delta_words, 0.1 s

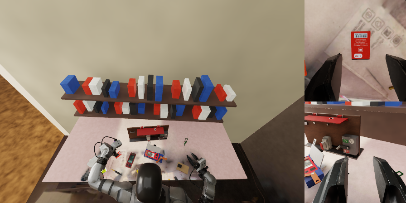R 290 838 293, -50 7 86, 87 1 50, 29. L -263 957 349, 21 96 17, 66 -1 -75, 53. Camera 1021, 2 72 70, 100 -3 0

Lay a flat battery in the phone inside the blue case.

R open 1 L left 3 down 2 near 2 tipleft 1 close 1
